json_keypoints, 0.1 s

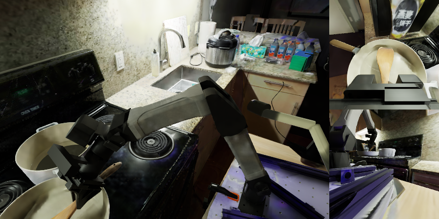R 411 335 134, 19 76 -62, 97 -23 2, 15. Camera 65 471 629, 42 -72 -55, -86 -51 0
{"arm": {"points": [387.9, 244.3, 208.4, 393.8, 339.1, 133.1, 427.8, 331.2, 134.0]}}

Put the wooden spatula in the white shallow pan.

{"arm": {"points": [391.7, 245.3, 187.0, 403.8, 336.4, 109.2, 423.1, 331.4, 108.9]}}
